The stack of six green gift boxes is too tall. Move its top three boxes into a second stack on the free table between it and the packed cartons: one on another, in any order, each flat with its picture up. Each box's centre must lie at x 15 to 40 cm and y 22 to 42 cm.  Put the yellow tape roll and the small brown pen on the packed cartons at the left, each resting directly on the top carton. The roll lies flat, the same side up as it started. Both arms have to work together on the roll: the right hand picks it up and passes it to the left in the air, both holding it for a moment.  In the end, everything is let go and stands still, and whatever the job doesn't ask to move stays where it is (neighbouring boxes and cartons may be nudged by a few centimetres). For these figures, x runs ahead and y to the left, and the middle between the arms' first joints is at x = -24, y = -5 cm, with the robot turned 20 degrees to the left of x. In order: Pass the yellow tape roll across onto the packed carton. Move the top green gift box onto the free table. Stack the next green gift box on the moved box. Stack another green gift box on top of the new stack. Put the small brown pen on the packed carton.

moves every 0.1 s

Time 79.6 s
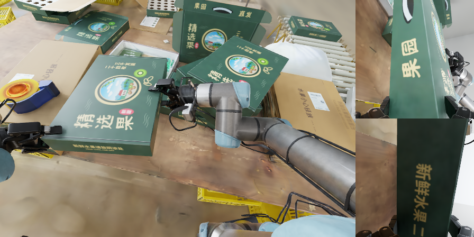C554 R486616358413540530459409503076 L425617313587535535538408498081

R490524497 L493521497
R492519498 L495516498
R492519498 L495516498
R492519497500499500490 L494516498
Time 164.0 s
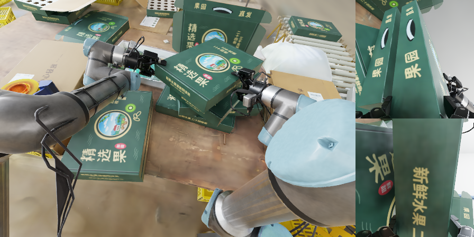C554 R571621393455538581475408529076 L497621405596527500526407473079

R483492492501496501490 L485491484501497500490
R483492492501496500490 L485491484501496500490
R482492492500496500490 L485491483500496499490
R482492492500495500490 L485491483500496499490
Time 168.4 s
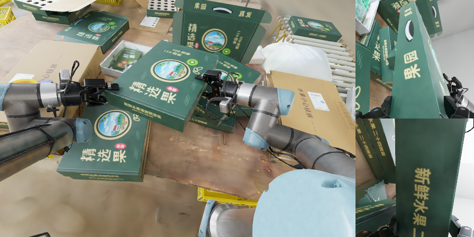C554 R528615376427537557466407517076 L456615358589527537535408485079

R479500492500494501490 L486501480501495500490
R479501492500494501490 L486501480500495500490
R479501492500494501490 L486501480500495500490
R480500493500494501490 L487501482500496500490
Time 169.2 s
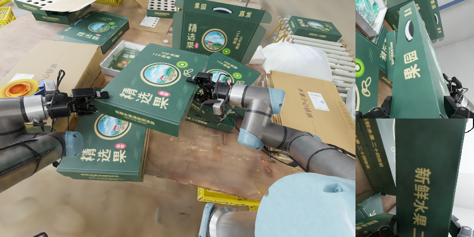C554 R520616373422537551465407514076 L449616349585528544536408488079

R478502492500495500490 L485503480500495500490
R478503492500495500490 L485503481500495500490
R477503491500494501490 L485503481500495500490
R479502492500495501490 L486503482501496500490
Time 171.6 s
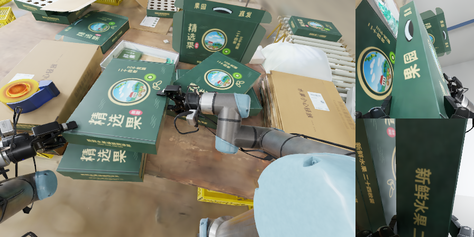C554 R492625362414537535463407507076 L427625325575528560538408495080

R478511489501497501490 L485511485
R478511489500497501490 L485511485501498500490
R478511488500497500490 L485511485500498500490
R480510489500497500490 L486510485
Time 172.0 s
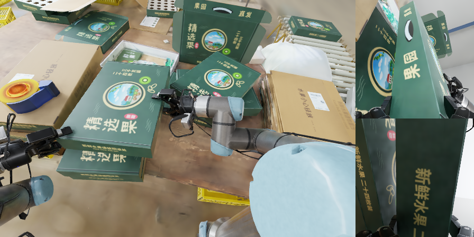C554 R488628360413536534464407505076 L424628322574528562538408495080

R480511489500497500490 L486511485500498500490
R480511489500497500490 L486511486
R479512489500497501490 L486512486500498500490
R479512489500497501490 L485512486
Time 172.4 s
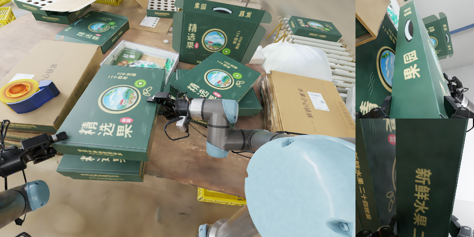C554 R483631358412536532463407505076 L420631318572528563539408496080

R479513489500497501490 L485513486500498500490
R478513489500497500490 L485513485500498500490
R479512489500497500490 L485513485500497500490
R480511489500497500490 L486512486
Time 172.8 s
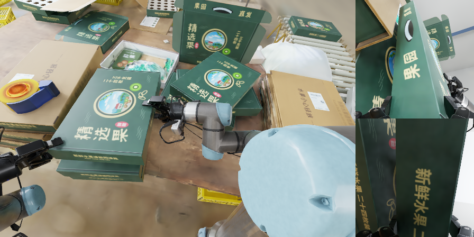C554 R478634356412536530463407504076 L416634314571528565539408497080

R482512491500497500490 L488512489
R485512493 L490513492
R487513494 L492513494
R488512495 L493513495
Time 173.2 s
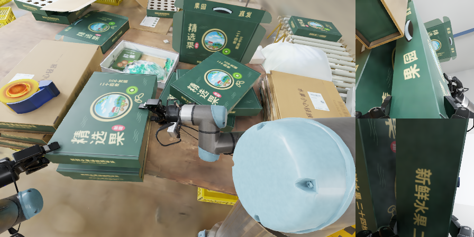C554 R475637355411537529463407504076 L413637312570528566539408498080

R490511496 L494513496
R490510496 L494512497
R491509496 L495510497
R492508496 L496509497501500499490
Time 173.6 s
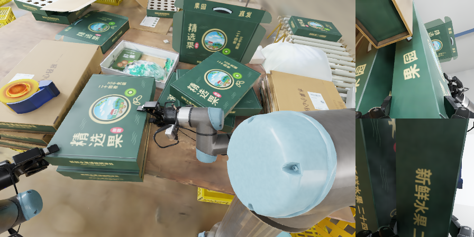C554 R473640354411537529463407504076 L411640312570528566539408498080

R493508496 L496508498
R493507497500498501490 L497507498
R494506497 L497506498
R494505497 L498505498
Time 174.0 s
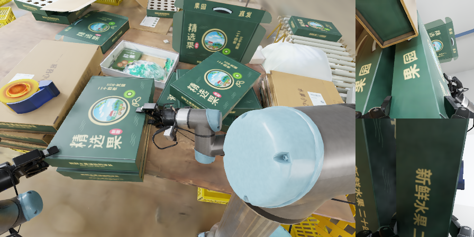C554 R472642354411537528463407504075 L410642311570528566539408498080

R494504497 L498505498
R495504497 L499504498
R495503497 L499504498
R495503497 L499503498500500500490
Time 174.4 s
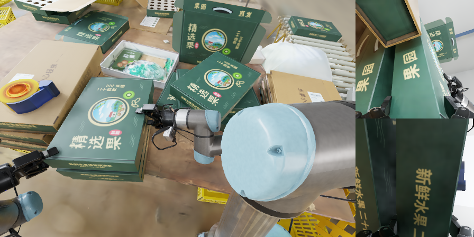C554 R471643354411536528463407503075 L410643311570528566539408498080

R495503497 L499503499
R495503497 L499503499
R496503497 L499503499
R496503497 L499504499
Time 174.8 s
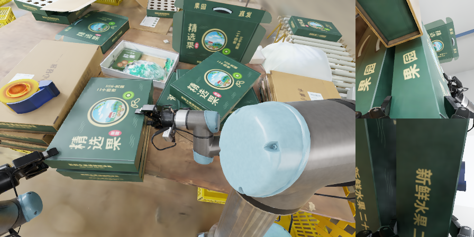C554 R471644353411536528463407503075 L409644311569528566539408498080

R496503497 L499504499
R495503497 L499504499
R495504497 L499504499
R495504497 L499504498
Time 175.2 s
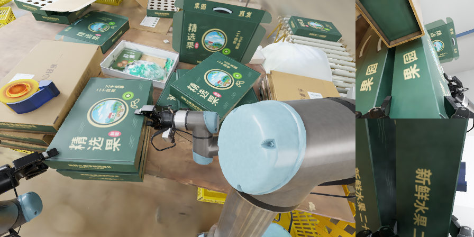C554 R470645353411536528463407503076 L409645310569528566539408498080

R496503497 L499503498
R497503498 L500503499
R497502498 L501502499
R498501498
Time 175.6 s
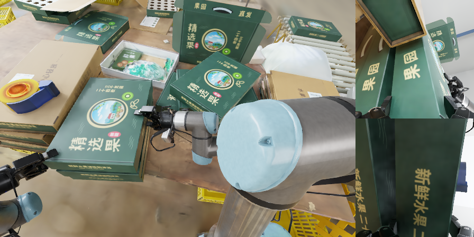C554 R470645353411536528463407503076 L408645310569528566539408498080

R498501498
R498501498
R498500498
R498500498
R498500498
R498500498
R498500498
R498500498
R498500498
R498500498
R498500498 L500500499
R498500498 L498500498
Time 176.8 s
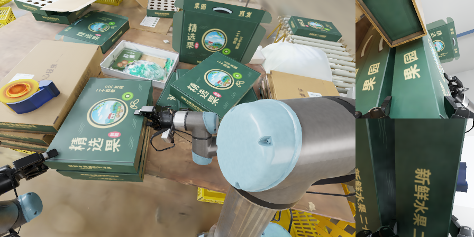C554 R470645353411536528463407503076 L408645310569528566539408498080

R498500498 L495499495500500499514
R498500498 L491498493500500499508
L487498491500499499508
L483497489500499500508
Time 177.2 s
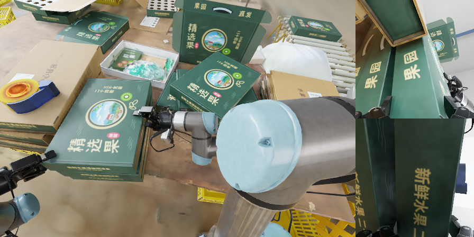C554 R469645352411536527464407503075 L407645309570528566539408498084

R501501502 L485498491500499500508
R502501501 L486497491
R504500501500500500460 L486498491
R509500501500500500515 L486497492
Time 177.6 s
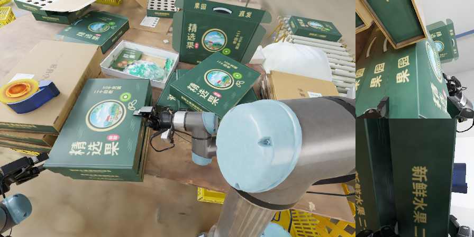C554 R469645352411536527464407503073 L403644306569528567539408498087

R513500501500500500515 L487497492
R518500500500500500515 L489497494
R521499500500500500515 L491497495
R520498499500500500510 L493498496
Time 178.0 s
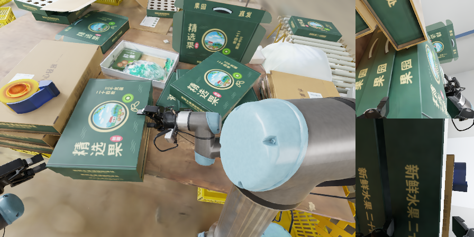C554 R473645353411536527464407503088 L401644305569528567539408498087

R521496499 L494498497
R522496499 L495499498
R522495499 L496499498
R518496499 L497500499
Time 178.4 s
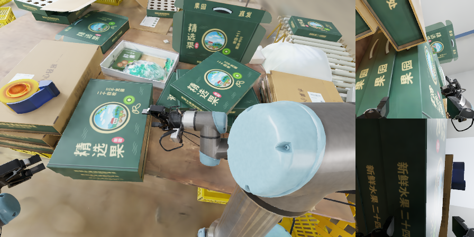C554 R478644353411536527464407503088 L400643304569528567539408498087

R518496496 L496498498
R518495493 L496496497
R519495491 L495494496
R520494489 L494493495
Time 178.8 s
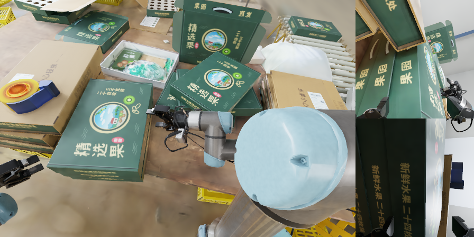C554 R482643352411536527464407503088 L399642304569528567539408498087

R520494488 L494493495
R520493487 L494492495
R519494488 L494493495
R519494487 L494493495
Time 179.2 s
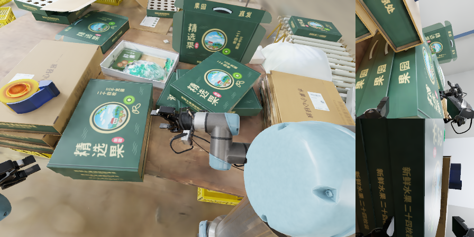C554 R487641349411536527464407503088 L398641302569528567539408498087

R519494487 L494493495
R520494487 L494492495
R520494487 L494492495
R520494487 L494492495
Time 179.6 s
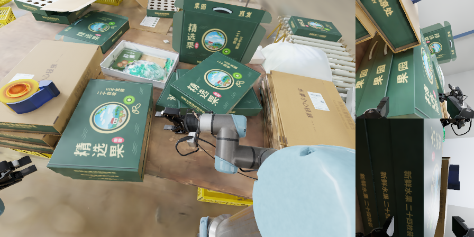C554 R492639346411536527464407503088 L397639301569528567539408498087

R520494487 L494492495
R519494487 L494493496
R520494487 L494493496
R520494487 L494493495
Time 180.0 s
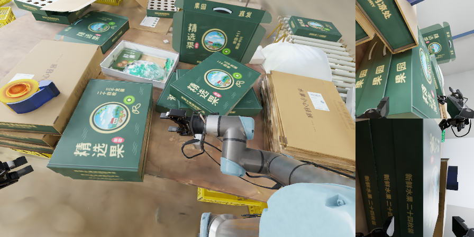C554 R496637343411536527464407503088 L395637300569527567539408498087

R520494487 L494492495
R520494487 L494492495
R520494487 L494492495
R519494487 L494493495
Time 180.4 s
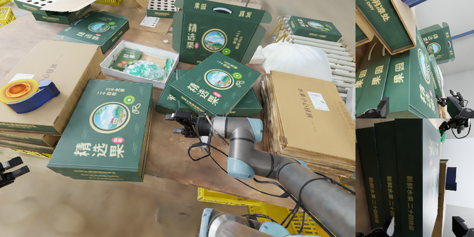C554 R501636341411536527464407503088 L394635299569527567539408498087

R518494487 L495493495
R514496489 L495495496
R513496490500500500460 L496495496
R512496492500500500460 L496496497
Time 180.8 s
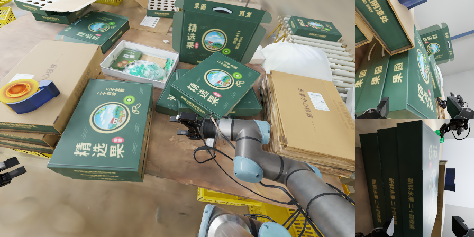C554 R505634338411536527464407503088 L393633298569527567539408498087

R512496492500500500460 L496496497
R511496493 L496496497
R511496493500500500461 L496496497
R510497493500500500475 L497497497
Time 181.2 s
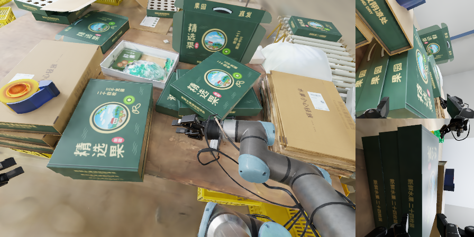C554 R508633336411536527464407503048 L392632297569527567539408498087

R509498494500500500485 L497497498
R508498494499500500485 L497498498
R507498495 L497498498
R507499495 L497498498
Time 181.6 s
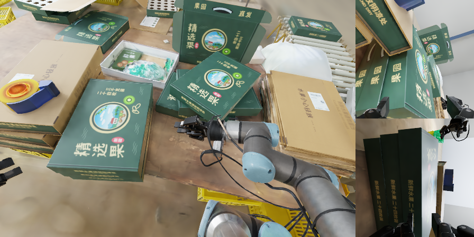C554 R510632335411535527464407503033 L392631297569527567539408498087

R506499496 L498498498
R505499496 L498498499
R505499496 L498499499
R504499497 L498499499
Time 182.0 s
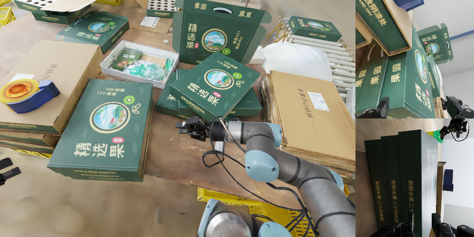C554 R511632334411535527464407503033 L392631296569527567539408498087

R504499497 L498499499
R504500497 L498499499
R504500497 L498499499
R504500497 L498499499
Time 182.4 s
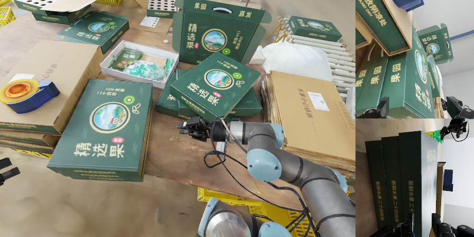C554 R512632334411536527464407503033 L391630296569528567539408498087

R503500497
R503500497 L499499499
R503499497
R503499497 L499499499
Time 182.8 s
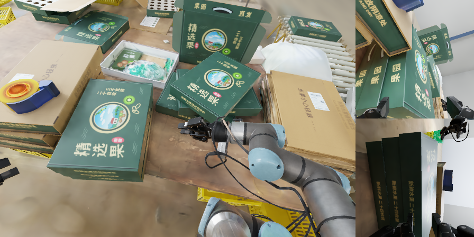C554 R513631333411536527464407503033 L391630296569528567539408498087

R504499497
R503500497
R502500498
R501501498
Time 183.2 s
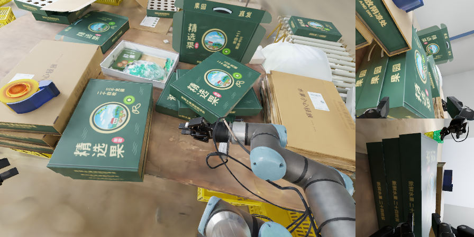C554 R514631333411536527464407503033 L391630296569528567539408498087

hold
hold
hold
R501503499500499498500
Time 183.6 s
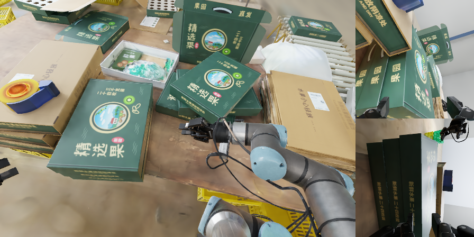C554 R514631333411536527464407503033 L391630296569528567539408498087

R504510499499498495500
R508520499498496490500
R515532499496495484500
R524545500495494478500
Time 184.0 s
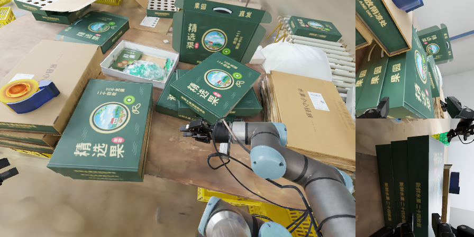C554 R516635332413543524457410504033 L391630296569528567539408498087

R535556502494494471500
R547565506493494466500
R560570511493496461500
R573571517493498457500
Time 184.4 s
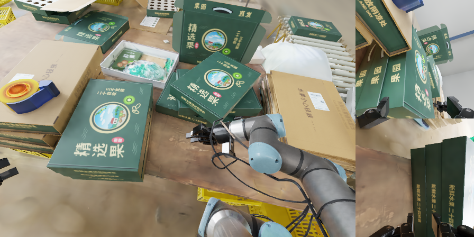C554 R526650333426565517434425506033 L391630296569528567539408498087

R584568523494501454500
R592561529496504453500
R598552534498506453500
R599541536500509454500
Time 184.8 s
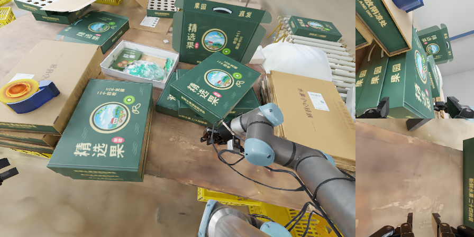C554 R547666339457589514411455510033 L391630296569528567539408498087

R596530537501510457500
R589521535503511461500
R578512532504511467500
R564506527504510473500
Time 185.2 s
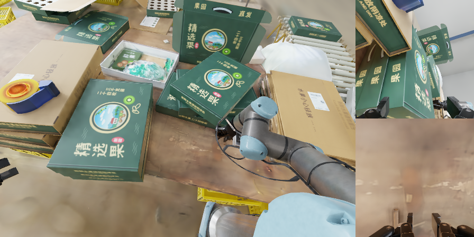C554 R569672347490598518402487517033 L391630296569528567539408498087

R546503520503508480500
R529501513502505487500
R516500508502503493500
R508500505501501497500
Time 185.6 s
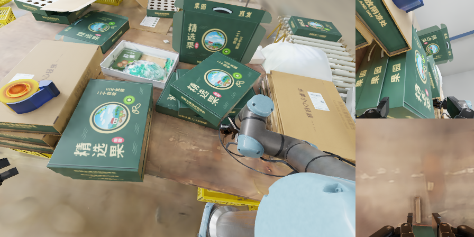C554 R578672351504598520402499522033 L391630296569528567539408498087

R503500503
R501500502
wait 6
R500506500
R500512501500499500500
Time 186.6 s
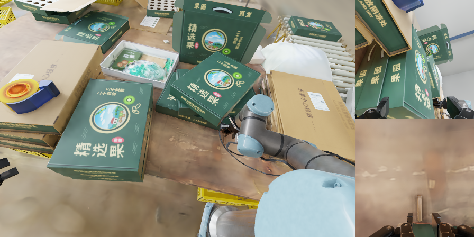C554 R578673351504598520402500522033 L391630296569528567539408498087

R501518501
R501517500
R501519501500498500500
R501520502
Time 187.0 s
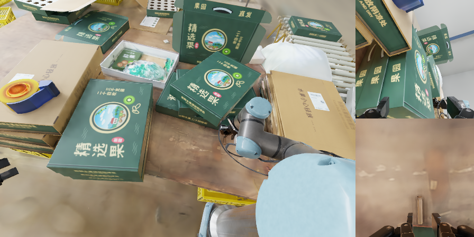C554 R579676352504598521402500521033 L391630296569528567539408498087

R501522502
R501524502
R501525503
R501522502
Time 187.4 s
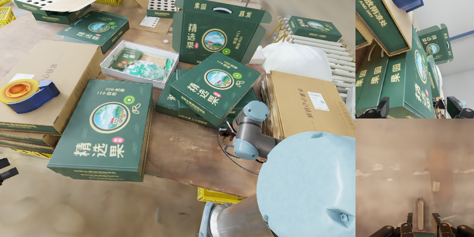C554 R579682353504598521402500520033 L391630296569528567539408498087

R501522502
R501522503
R500517502
R500514501
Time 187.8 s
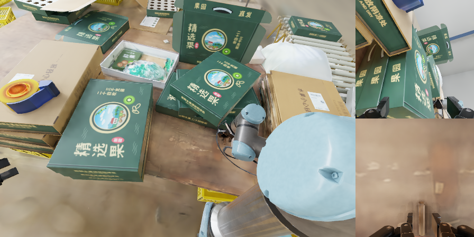C554 R579686354504598521402500520033 L391630296569528567539408498087

R500511500
R500509500
R500508500
R500507500
